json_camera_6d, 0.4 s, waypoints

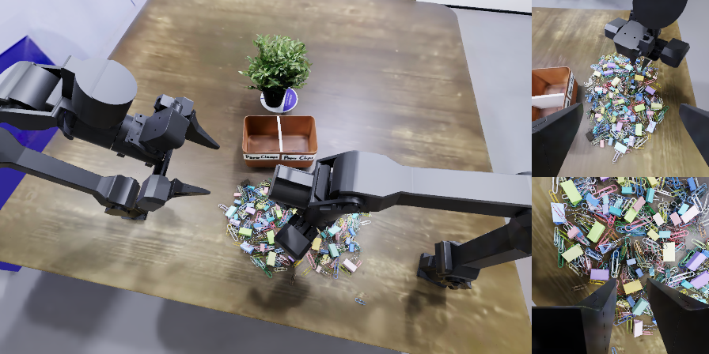R 89 99 550, -11 37 92, 66 -66 35, 26. L -101 -17 437, 77 34 54, -9 90 -43, 86. Camera 675, -1 -44 -90
{"right": {"position": [0.089, 0.099, 0.550], "rotation": [-0.742, -0.648, 0.170, 0.661, -0.665, 0.349], "gripper": 0.026}, "left": {"position": [-0.101, -0.017, 0.437], "rotation": [0.629, -0.279, -0.725, -0.092, 0.900, -0.426], "gripper": 0.086}}

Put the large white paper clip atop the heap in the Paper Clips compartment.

{"right": {"position": [0.083, 0.153, 0.617], "rotation": [-0.693, -0.627, 0.356, 0.720, -0.633, 0.285], "gripper": 0.018}, "left": {"position": [-0.102, -0.016, 0.436], "rotation": [0.628, -0.278, -0.727, -0.094, 0.900, -0.426], "gripper": 0.086}}
